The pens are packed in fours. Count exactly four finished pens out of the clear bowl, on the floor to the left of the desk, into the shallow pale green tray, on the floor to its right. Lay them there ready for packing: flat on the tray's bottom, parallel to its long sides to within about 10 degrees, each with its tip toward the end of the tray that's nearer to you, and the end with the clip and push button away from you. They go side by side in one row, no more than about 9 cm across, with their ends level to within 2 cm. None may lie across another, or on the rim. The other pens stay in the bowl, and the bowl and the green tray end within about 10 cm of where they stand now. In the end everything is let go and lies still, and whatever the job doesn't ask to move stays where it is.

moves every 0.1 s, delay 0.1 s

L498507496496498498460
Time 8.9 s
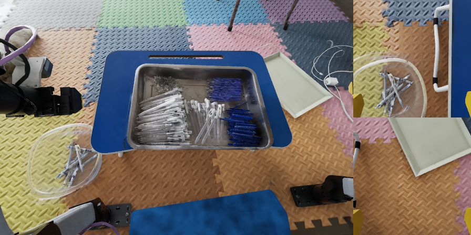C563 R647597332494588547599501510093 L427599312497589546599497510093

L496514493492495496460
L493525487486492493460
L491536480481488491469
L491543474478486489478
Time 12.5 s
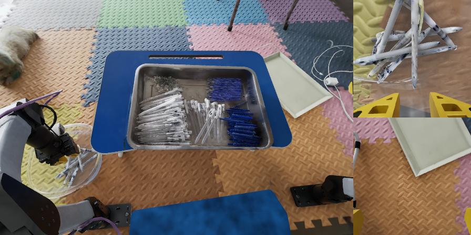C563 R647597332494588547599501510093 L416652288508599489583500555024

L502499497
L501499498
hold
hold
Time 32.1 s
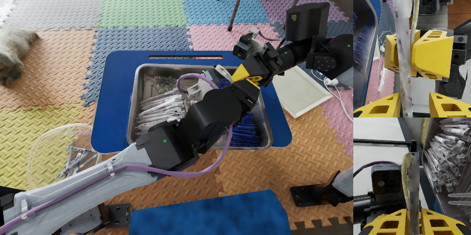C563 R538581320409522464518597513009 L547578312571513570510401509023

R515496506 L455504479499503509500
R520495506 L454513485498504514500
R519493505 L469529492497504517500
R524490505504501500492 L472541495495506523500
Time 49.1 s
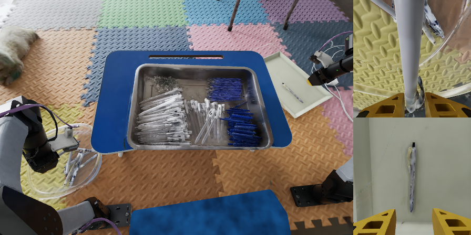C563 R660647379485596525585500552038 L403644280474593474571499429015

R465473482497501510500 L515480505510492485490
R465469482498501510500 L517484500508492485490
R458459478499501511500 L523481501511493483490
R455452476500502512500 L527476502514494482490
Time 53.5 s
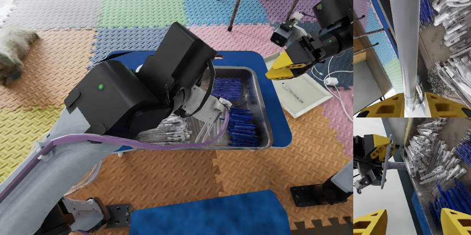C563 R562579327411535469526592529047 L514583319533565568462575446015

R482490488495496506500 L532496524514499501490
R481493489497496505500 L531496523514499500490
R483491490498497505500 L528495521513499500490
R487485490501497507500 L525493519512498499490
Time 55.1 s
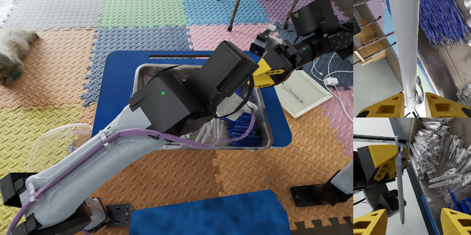C563 R552582324412530463524595520047 L529584326532554578456581462015

R501485492503498504500 L507494507504499497490
R501492497 L504495504503499498490
R500496500 L501497501
R500498501
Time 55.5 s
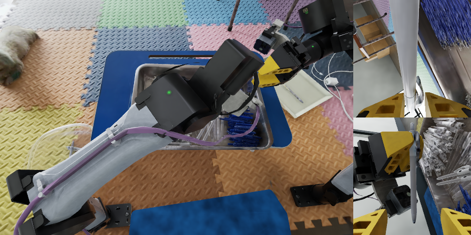C563 R552578321412527462520595522047 L531582328532550580458584465015

L500502499
L499503499
L499503499
L499503499
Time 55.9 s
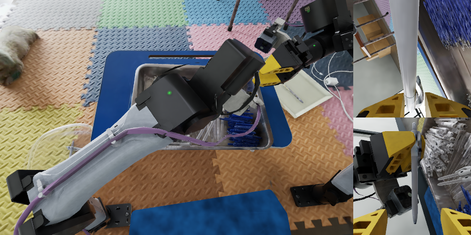C563 R552577321411527462519595523047 L532582328532549581459584465015

R499502501 L499503499
R499502501 L499503499
R499502501 L499503499
R499502501 L499503499
R499502501 L499503499
R499502501 L499503499
R500502501 L499502499
R499502501
hold
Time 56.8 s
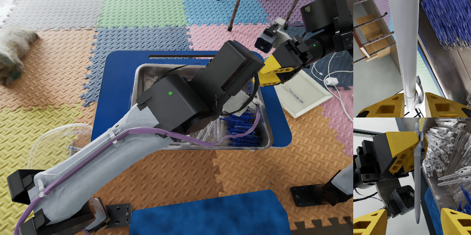C563 R552577321411527462519595523047 L531583328532550581458584465015

hold
R500502501
R492505499
R484509496
R479512494
R480510494
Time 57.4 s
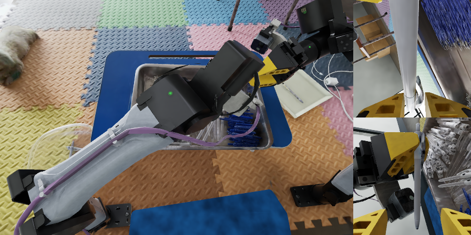C563 R549579320412526460518596523047 L531583328532550581458584465015

R485503496
R493497499502503501500
R499496500502503501500
R502496501501503500500
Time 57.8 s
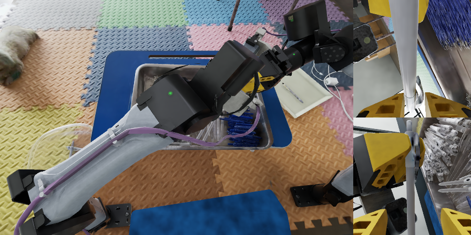C563 R544582318412526459518596523047 L531583328532550581458584465015

R503498501501503499500
R503499501501503499500
R503499500
R500500499
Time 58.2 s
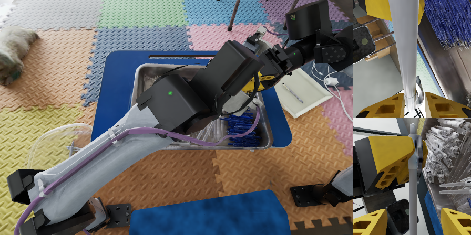C563 R544581319412526460518596523047 L531583328532550581458584465015

R496501498
R492503497
R492504497
R492503498
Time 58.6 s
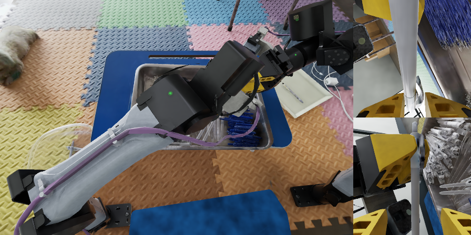C563 R543581318412527462519595523047 L531583328532550581458584465015

R492502498
R493503498
R493504498
R496502499
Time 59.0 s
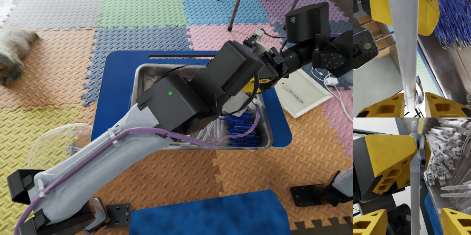C563 R541582317412527462519595523047 L531583328532550581458584465015

R498500500
hold
hold
R499501500500500500460
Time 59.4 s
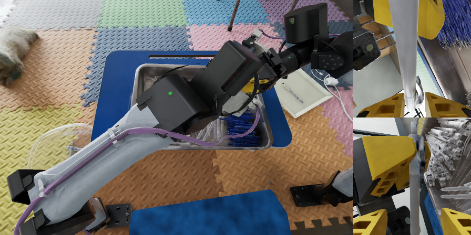C563 R540582317411527462519595523047 L531583328532550581458584465015

R499501499500500500460
R499501499500500500473
R500501499500500500492
R500501499500500499493
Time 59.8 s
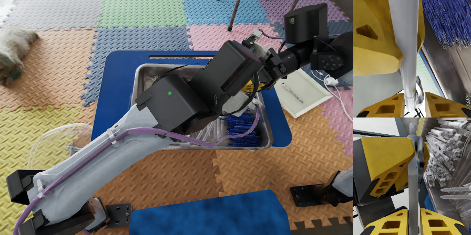C563 R540582317411527462519595523007 L531583328532550581458584465015

R500500500500500499493
R500500500500500499493
hold
hold
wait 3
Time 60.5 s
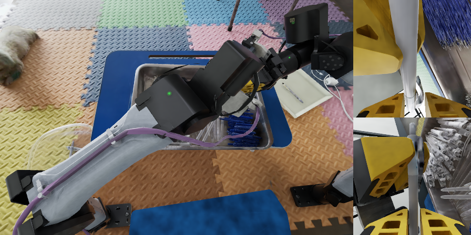C563 R540582317411527463519595523007 L531582328532550580458584465015

hold
hold
R499502501
R499502501
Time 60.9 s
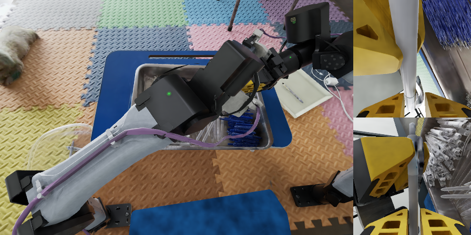C563 R540582317411528463520595523007 L531582328532550580458584465015

R499502501
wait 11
L501500501500500500514
L501500500500500500510
L500499499500500500508
hold
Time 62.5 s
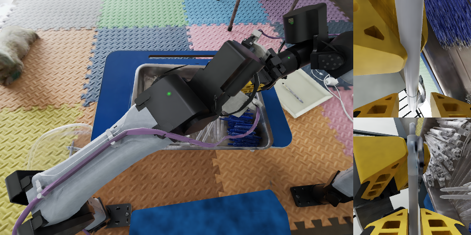C563 R540583317412528462520595523007 L531582328532550580458584465025

R501498499 L495492488
R501498499 L490485476
R511495503 L476483471495500495500
R521492508 L462478470490499488500
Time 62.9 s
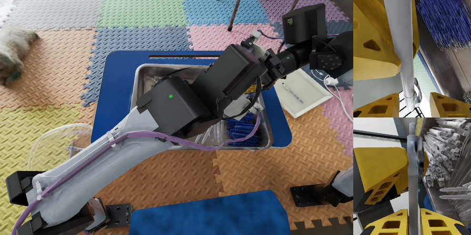C563 R540583317412528462520595523007 L532583325532552579455582465024

R521491506 L461479477490498486500
R529492512505504497494 L459489482485498484500
R533499513508507493494 L462504485480499484500
R535503513512510490494 L461514486475499484500
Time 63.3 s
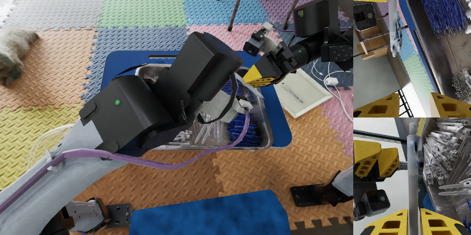C563 R546579320411528464519595527007 L519575319536552578467585458024

R535507515515512487494 L459514483474498483500
R526506507512510489494 L474508482480500486500
R527500504514509489494 L474506480480499486500
R531497504516510489494 L472507480479498485500
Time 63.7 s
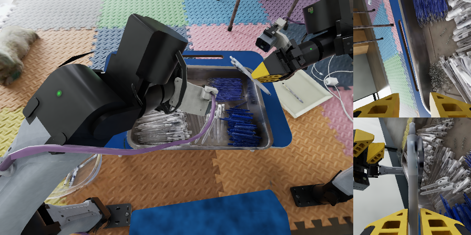C563 R553582325411538475529590533007 L506577318539561569481579442024

R529495504515509491494 L475507483482498488500
R532494505516510490494 L471506481482496488500
R534496505517510489494 L469506478480496487500
R530498505515509490494 L472507481481496489500
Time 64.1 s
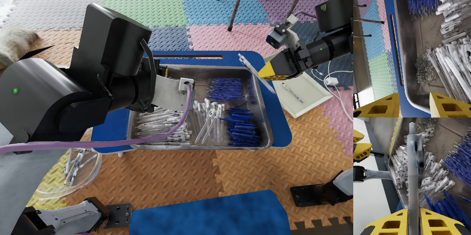C563 R558583328413547486538583542007 L496579316541566563492571430024

R534500507515510489494 L469507480481494489500
R537504508515510487494 L470505477481493488500
R534506507513509488494 L473501479484493488500
R538510509513509486494 L470500478485492488500
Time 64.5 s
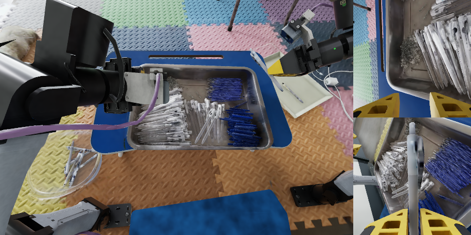C563 R565583332416555499547573550007 L484582315539573556505559419024

R541513510513509485494 L470499476485491487500
R538512509512508486494 L474498478487492488500
R541514510512508486494 L475499477488491487500
R543515511512508485494 L477500476489491486500
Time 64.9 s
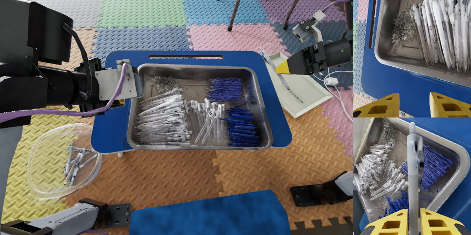C563 R574587336422562510557562554007 L472584313537577552520548415024

R543516512511507485494 L477501477490491487500
R544517514511507485494 L477507477490490486500
R544520513509506485494 L479513478489491486500
R543521512508505486494 L479514480490491486500
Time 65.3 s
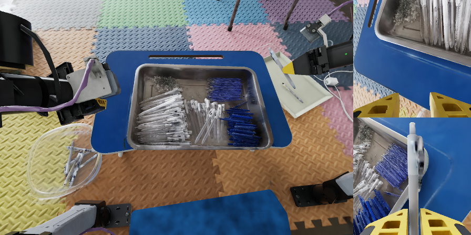C563 R584593342431569520566551555007 L460585310535577553537540416024

R543521513507505486494 L480514481492491486500
R543521513506504487494 L481515482494491486500
R540520512506503487494 L483515482495491487500
R540522513504503488494 L484516483497491487500
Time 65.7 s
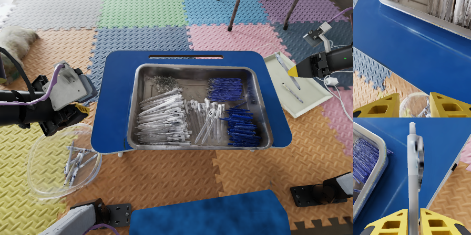C563 R595600347439575524573542554007 L449591306533578553555530422024

R539525513503502488494 L484518485498490487500
R538527514502502488494 L485518487499490488500
R538531516500502488494 L485519490501490489500
R538535518499502488494 L484519493502490489500
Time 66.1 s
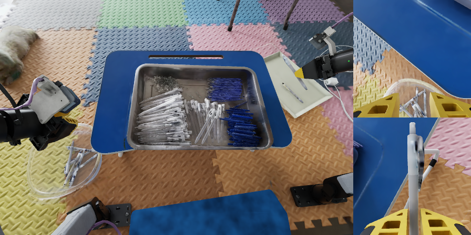C563 R606606351445579528577535554007 L439599301530579553570520431024

R537536518498502489494 L483519495502489490500
R538537518498501489494 L483520497502489491500
R538535518498501489494 L483523497502489492500
R536534517499501489494 L484523497502489492500
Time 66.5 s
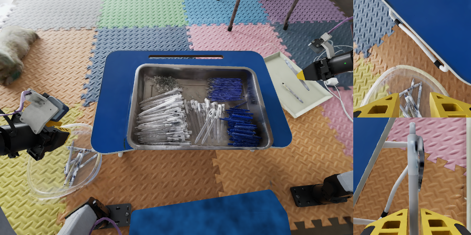C563 R615615357451583527580530552007 L431608298526579555581512443024

R537535516498501489494 L483524498501488492500
R538535516498500489494 L482525499501487493500
R537535516498500489494 L483525499501486493500
R538535516498501488494 L482527498500485493500
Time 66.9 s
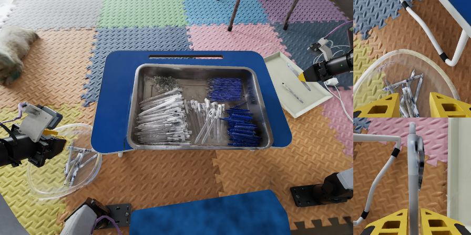C563 R625623362457587525582526551007 L424619296522581555589506455024

R538533516499501488494 L481528497500483494500
R538531516499501488494 L480529497500483495500
R540532517499501487494 L479531496500482497500
R541532518499501487494 L477531496501481498500
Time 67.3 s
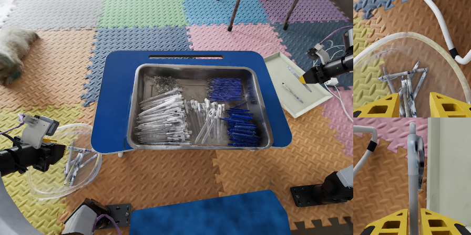C563 R634633367463590524584520551007 L417630293518582555595500469024

R540528518500501487494 L477529496501481499500
R540527519501502486494 L476530497502480499500
R540527519502502485494 L476530499503480500500
R538527518501503486494 L477530499504481500500
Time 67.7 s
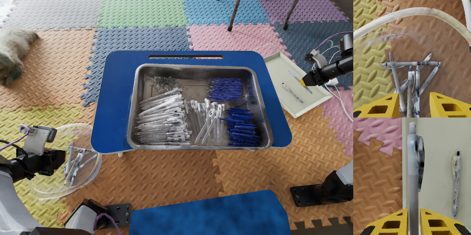C563 R644643372471593523585514550007 L411642291509583555599498487024

R530519513501502488494 L482517501504486501500
R523519508501502491494 L485512507505490501500
R517517505501502492494 L489511511505492501500
R515520503500502493494 L493515511504494500500
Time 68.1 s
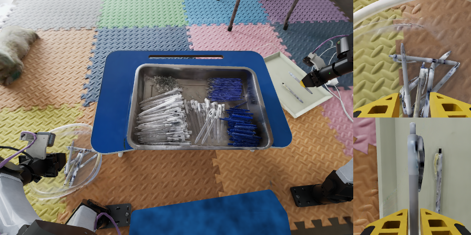C563 R650648376478594525586507550007 L406650290500582557600500500024

R514523499498502494494 L495515510503494499500
R513523498497502495494 L496512511503496499500
R513522497497503495494 L497511510502496498500
R513521496497503495494 L498510508502497498500
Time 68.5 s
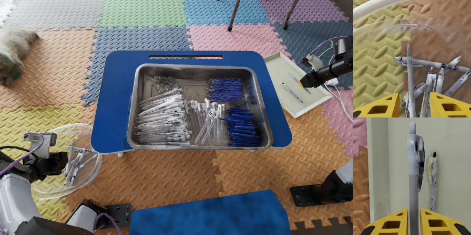C563 R651652378480594527586504551007 L405654292496581558600501505024

R512520495496503495494 L498510507502497498500
R512520495496503496494 L499510506502497498500
R512520495496503496494 L500510507502498497500
R512518494496503496494 L501507506501498497500
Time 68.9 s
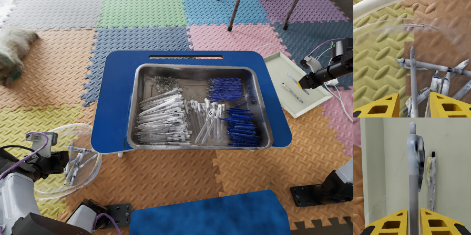C563 R651654378480594528586503551007 L404657294495581558600502507024

R511516493496503496494 L501505505501499497500
R510513494496502496494 L502503503501499497500
R510512493496502496494 L503503502501499497500
R510512493496502496494 L503503502501499497500
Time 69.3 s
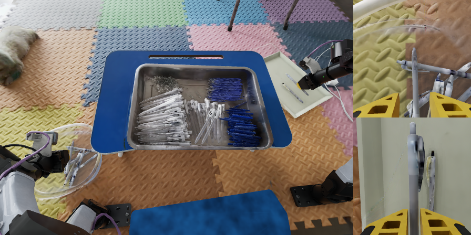C563 R651655379481594528586503550007 L403658294494581558600502508024

R510512493496503496494 L504503502501500497500
R508511493496502497494 L504503502501500497500
R506508495497502498494 L503501502
R503503498 L503500502
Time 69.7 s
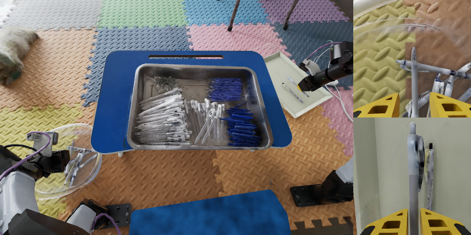C563 R653658377483595526587502549007 L403659294495581558600501509024

L502499502
L502499502
L502499501
L502499501
